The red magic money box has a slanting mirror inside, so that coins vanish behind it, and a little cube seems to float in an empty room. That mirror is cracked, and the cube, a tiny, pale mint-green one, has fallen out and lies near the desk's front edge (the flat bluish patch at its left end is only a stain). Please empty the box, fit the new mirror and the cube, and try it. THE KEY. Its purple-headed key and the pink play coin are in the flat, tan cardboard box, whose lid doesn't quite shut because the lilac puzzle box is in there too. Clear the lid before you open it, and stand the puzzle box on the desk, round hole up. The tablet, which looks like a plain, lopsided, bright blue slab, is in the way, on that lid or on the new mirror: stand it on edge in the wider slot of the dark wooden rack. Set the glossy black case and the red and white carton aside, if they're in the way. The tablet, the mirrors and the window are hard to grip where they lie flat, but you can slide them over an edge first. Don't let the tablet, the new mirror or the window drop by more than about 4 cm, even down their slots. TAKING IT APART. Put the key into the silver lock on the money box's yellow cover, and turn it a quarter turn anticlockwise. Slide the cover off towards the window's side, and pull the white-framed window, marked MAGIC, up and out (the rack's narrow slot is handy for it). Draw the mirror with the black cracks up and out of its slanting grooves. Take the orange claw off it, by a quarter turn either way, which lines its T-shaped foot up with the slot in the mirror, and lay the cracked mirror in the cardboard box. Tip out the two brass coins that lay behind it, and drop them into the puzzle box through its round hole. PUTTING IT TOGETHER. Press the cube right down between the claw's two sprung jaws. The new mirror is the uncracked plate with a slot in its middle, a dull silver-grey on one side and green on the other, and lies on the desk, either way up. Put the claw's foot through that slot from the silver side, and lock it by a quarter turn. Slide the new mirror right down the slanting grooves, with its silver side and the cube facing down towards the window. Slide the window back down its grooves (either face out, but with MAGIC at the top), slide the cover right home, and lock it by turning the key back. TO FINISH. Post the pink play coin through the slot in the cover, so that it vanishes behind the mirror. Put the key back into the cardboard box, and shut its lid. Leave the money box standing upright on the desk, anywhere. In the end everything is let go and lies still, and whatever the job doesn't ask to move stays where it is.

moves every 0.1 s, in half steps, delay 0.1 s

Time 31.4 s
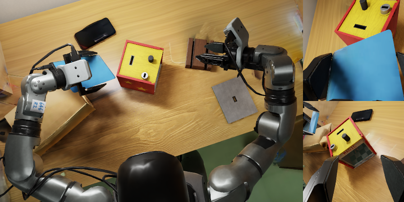C579 R531683318415544528550552569049e573671267 L467692309573555540527531409079e430667244

R463490502499490508494 L524476512516506501490
R461488503499490508500 L528476513516508499490
R461486501499490508500 L528476513516508499490
R461488501499490508500 L528474513516508499490
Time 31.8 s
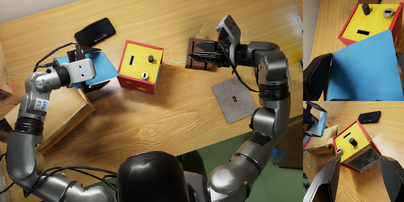C579 R525681319412541523544556571044e570671270 L471691310574553541523537410079e431667245

R459488501499490508500 L526474513516506499490
R459488503501490508500 L526474513516506499490
R461486501501490506500e484488511 L526476513516506499490
R461486501501490506500e484488511 L528474511516508499490
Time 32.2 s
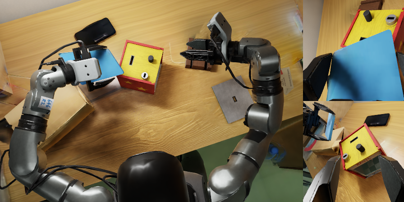C579 R520681319409538519539558572044e567671272 L473690312575551542522541412079e432667247

R460486499499490508500 L528474511516508499490
R458488499499490508500 L527474511516508499490
R458486499499490508500 L527474511516506499490
R458484499501490508500 L526472513516506499490
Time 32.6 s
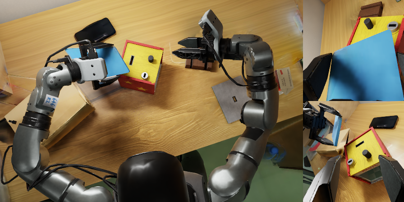C579 R513679319407535514533560573044e564669274 L478689313577549542517547413079e433668249

R458484499501490508500 L528472513518506499490
R458484499501490508500 L528472511518508499490
R460484499501490506500 L525474510516506499490
R474488497501494504500 L530472512518506499490
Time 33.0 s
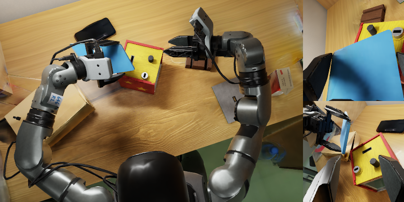C579 R507678319405530509527562573044e560669276 L482687315578547542514553416079e434668250

R484492497 L534470514520508500490
R488492498 L536470513520508500490
R489490496 L532470512520508500490
R489492496 L528472511518506499490
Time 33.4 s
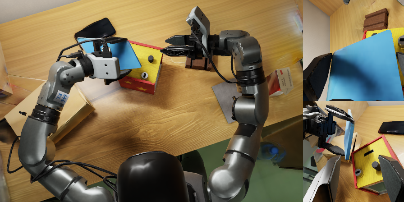C579 R507678320405530509527562574044e559669276 L486686316579544543511558420079e436668252

R489490496 L529472509518508499490
R489490496 L525474508514506499490
R489490496 L523474508514504499490
R489490496 L521474506515504497490
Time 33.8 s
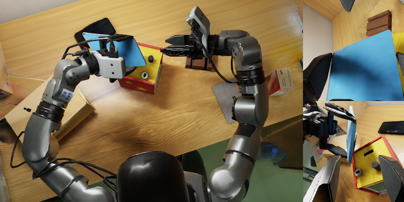C579 R507678320405530509527562574044e559669276 L490685317580542543507563423079e437669254

R489490496 L521476506515506497490
R489492496 L522476504513506498490
R489490496 L519476505513504498490
R491492496 L517476505513504498490
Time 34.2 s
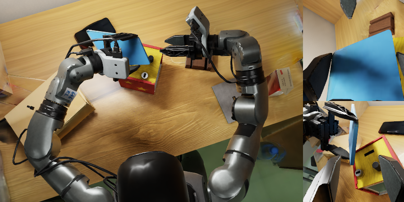C579 R507678320405530509527562574044e559669276 L492684318581541543506567426079e439669255

R491492496 L518476503511504498490
R491492496 L518476503511504498490
R492492497 L518476503511504498490
R492492497 L515478505511504498490
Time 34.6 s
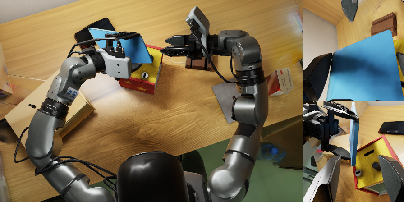C579 R506678320405530509527562574044e559669276 L494684319581540543504569428079e439669256

R491492496 L516476503511504496490
R491492496 L516476503511502496490
R491492496 L516476503511504498490
R492492497 L518478503511504498490
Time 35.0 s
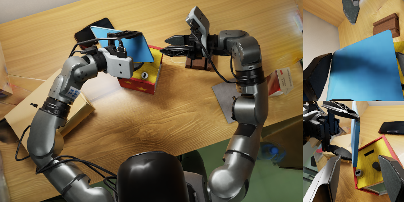C579 R506678320405530509527562574044e559669276 L495683319581538544504571430079e440669257

R492492497 L518478503511504498490
R494494497 L516478503511504498490
R494494497 L516476503509504497490
R494494497 L514476502509502497490
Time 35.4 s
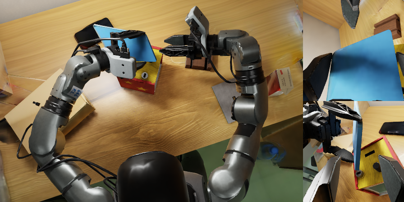C579 R506677319405530509526562574044e559669276 L497683320582538543503572431079e441669257

R494494497 L510478500507502497490
R494494497 L508480499507502497490
R494494497 L508480499507502497490
R496496499 L508480499507502497490
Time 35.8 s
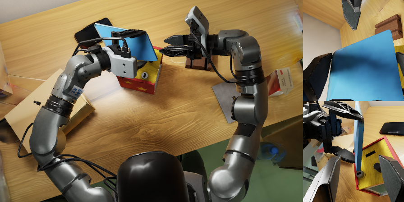C579 R506677319405530508526562574044e559669276 L497682320582538543503573432079e441669258

L508482499507502497490
L508482499507502497490
L508480499507502497490
L508482499505502497490
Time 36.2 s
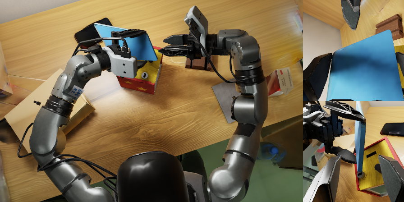C579 R506677319405530508525562574044e559668277 L497682320582537544503573432079e441669258

L508482499505502497490
L506482499505502497490
L508482499505502497490
L508482499505502497490
L506482499505502497490
L508482499505502497490
L508482499505502497490
L508482499505502497490
L508482499505502497490
L508482499505502497490
L506484499
L504486499
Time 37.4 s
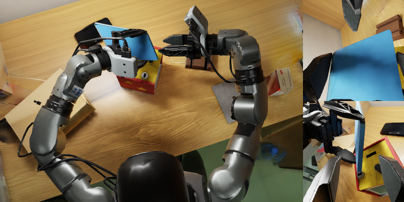C579 R505677319405529508525562574044e559668277 L497681320582537544503574433079e441669258

L504492499
L502492498
L502494500
L502494498
L502494500
L502494500
L500494500
L502494498
R490504500 L502494500
R479508502 L500494500
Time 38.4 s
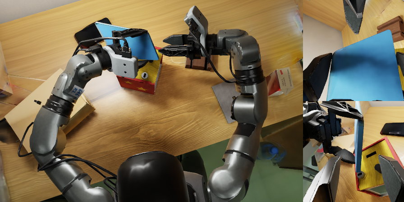C579 R505677319405530508525562574044e558669277 L498681320583536543503574433079e441669258

R475508504 L500494500
R477506504 L500494500
R485504503 L500494500
R485502503 L500494500
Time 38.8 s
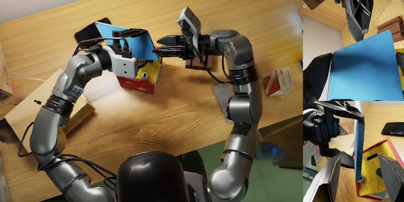C579 R501679319405530507525562574044e556670277 L498681320583536543503574433079e441669258

R485502503 L500494500
R484502501 L500494500
R486500501 L500494500
R486500501 L500496500
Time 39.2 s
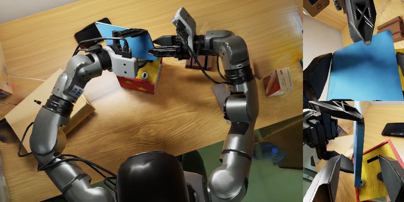C579 R499680320405530508526562574044e554670278 L498680320583536543503574433079e441669258

R486500501
R489498502
R491498503
R494498501
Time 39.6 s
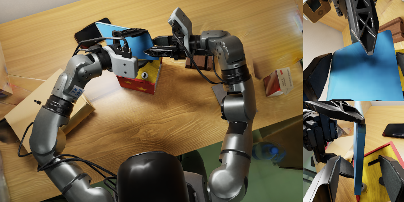C579 R496680320405530508525562574044e553671278 L498680320583535544503575434079e441669258

R492500501
R492500501
R490500500
R492500501
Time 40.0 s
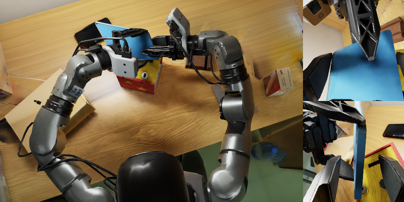C579 R495681320405530508525562574044e552671278 L498680320583535544503575434079e441669258

R491500503
R491498503
R491500503
R492502501
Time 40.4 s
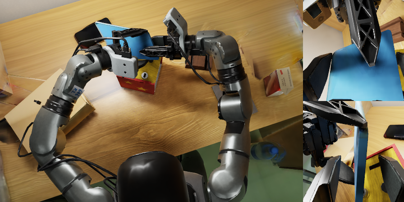C579 R493681320405529507525562574044e551671279 L498680320583535544503575434079e441669258

R492502501
R494500501
R496498501
hold
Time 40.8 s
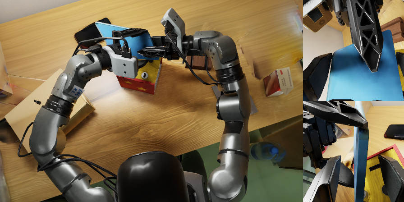C579 R492681320405530508525562574044e550672279 L498680320583535544503575434079e441669258

R500498502500500502460
R500498500500500500460
R498498500500500500471
R498500500500500498491
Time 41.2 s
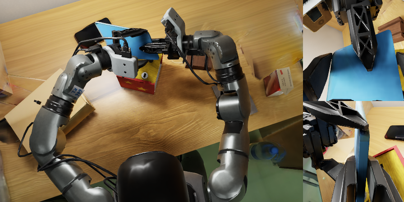C579 R492681320404529507524563574008e550671279 L498680320583535544503575434079e441669258

R500502500500500498493
R500502500500500498493
R500502500502500498493
hold
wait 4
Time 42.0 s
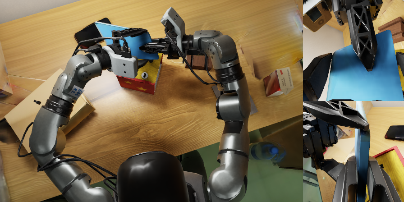C579 R492681320405529507525562574008e550671279 L498680320583535544504575434079e441669258

hold
L500500500500500500514
hold
hold
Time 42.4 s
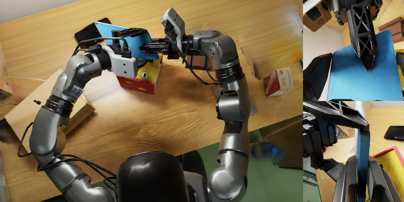C579 R492681320405530508525561575008e550671279 L498680320583535544503575434080e441669258

hold
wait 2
L497492493
L495486485
L493486482
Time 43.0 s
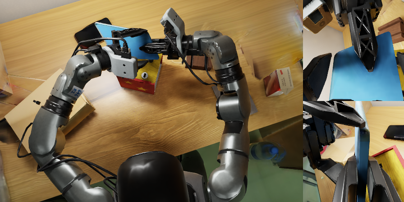C579 R492681320405530508525562575008e550671279 L498679319583535544503575434081e441668257

L493492484
L486494485
L480492484
L477490482
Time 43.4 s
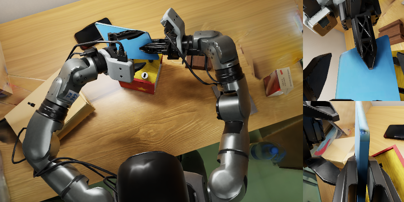C579 R492681320405530508525562574008e550672279 L496676316583534544504576435081e438667255

L477492480
L477492480
L477492480
L484498485
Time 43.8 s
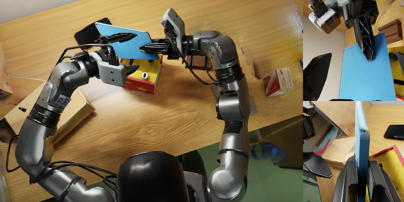C579 R492681320405530508525562574008e550672279 L491673313583534545504576435081e435666251

R509500508504506501493 L494504491
R519500518510514500493 L499508496
R526500523515518497493 L498510500
R525494521515516497493 L496510499
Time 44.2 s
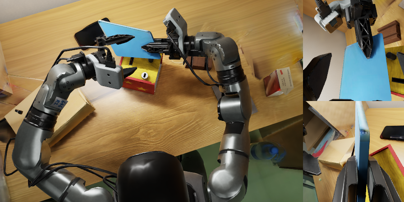C579 R495682323406530515531559575008e552674278 L491672312583534544504576435081e434665250

R523494520515516497493 L496510499
R525498521515518497493 L496510499
R529498521517520497493 L496510499
R525496519516518499493 L496510499
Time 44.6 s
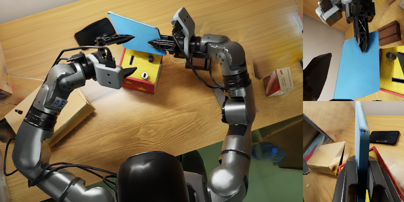C579 R499683326409531526540552575008e555677276 L491672312583534544504576435081e434665250

R525496519517518497493 L496510499
R525498519517520497493 L496510499
R529500521517522495493 L496510501
R523498516515518497493 L496508499
